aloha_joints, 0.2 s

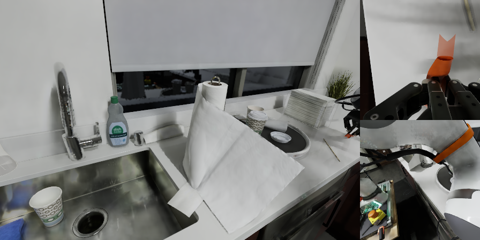R joints -51 36 5 -103 8 162 23, 518 -546 54, 33 -23 -92, 94 22 28, 10. Camera 142 559 438, 84 -37 -40, -39 -92 4
[-0.893, 0.630, 0.085, -1.799, 0.148, 2.831, 0.410, 0.11]

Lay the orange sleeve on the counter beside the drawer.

[-0.890, 0.646, 0.075, -1.826, 0.133, 2.896, 0.387, 0.00]
